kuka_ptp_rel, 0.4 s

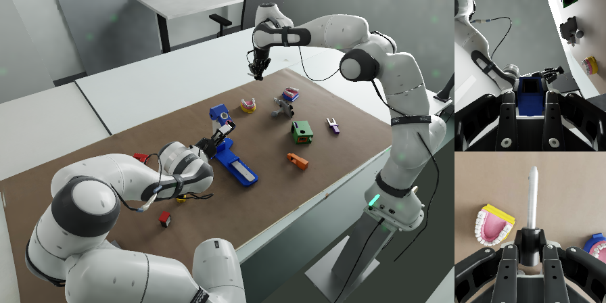R joints 6 37 -4 -68 2 109 0, 753 -356 145, 7 -1 -100, 6 -100 1, 22. L joints 57 51 -87 -138 -101 142 -77, 470 31 193, 22 -97 11, 45 0 -90, 32. Camera -175 522 868, 57 -42 -70, -59 -81 0

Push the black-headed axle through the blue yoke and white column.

R: PTP_REL {A1 0.02, A2 -4.00, A3 3.98, A4 -3.54, A5 0.31, A6 -1.11, A7 -13.03}
R: GRIP(0.3)
L: GRIP(0.0)
